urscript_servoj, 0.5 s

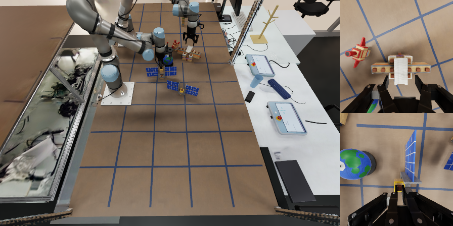R joints 102 -92 131 -130 -90 9, 356 -164 98, -1 0 -100, 4 -100 0, 13. L joints -105 -119 -83 -67 90 -83, 615 68 151, 1 1 -100, 92 -38 1, 68. Camera 434 -1131 991, -1 49 -87, 100 -1 -1
servoj([1.7856, -1.5970, 2.2905, -2.2619, -1.5791, 0.1649]) # right
rq_move(218) # right
servoj([-1.8330, -2.0837, -1.4536, -1.1614, 1.5710, -1.4447]) # left
rq_move(59) # left

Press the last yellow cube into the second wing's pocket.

servoj([1.7430, -1.5961, 2.3227, -2.2957, -1.5792, 0.1224]) # right
rq_move(255) # right
